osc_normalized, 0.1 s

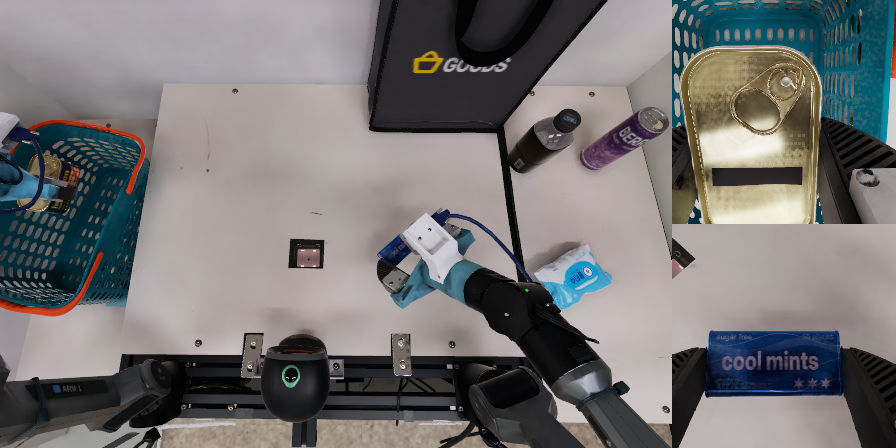R 235 -146 228, 44 40 -80, 67 -74 -1, 78. L 336 486 263, 26 0 -96, -22 -97 -6, 56. Camera 107 -24 835, 28 0 -96, 1 -100 0

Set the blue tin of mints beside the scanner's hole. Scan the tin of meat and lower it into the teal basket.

[-0.015, 0.099, -0.050, 0.006, 0.007, 0.096, 0.23, 0.016, 0.009, -0.186, -0.011, 0.067, 0.002, 0.68]
